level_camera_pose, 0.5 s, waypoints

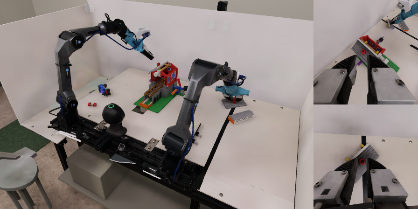R 418 655 997, 39 80 45, 86 -15 -49, 22. L -34 479 1161, 69 71 16, 22 0 -98, 26. Camera 840, 0 57 82, 100 0 0
R604664499539580545586485451022 L491620540569571516522500402026

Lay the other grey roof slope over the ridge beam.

R604664499540580546586485451000 L491620540569571515522500402027
